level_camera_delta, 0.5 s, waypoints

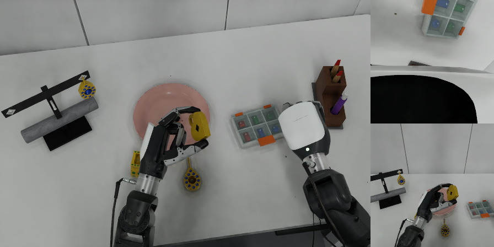R 275 972 509, 13 87 48, -55 -34 76, 47, tips -61 119 175, -55 188 167, -41 122 106, -58 127 97, -85 124 93. L 29 875 439, 93 -34 16, -23 -18 96, 60, tips -4 112 189, -5 192 182, 5 124 115, 23 129 113, 45 130 116. Camera 1093, 0 89 46, 100 0 0

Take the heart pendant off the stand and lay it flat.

R473479481501483540516t499496500i500504500l500500500 L500500500500500500481t500499500i500500500
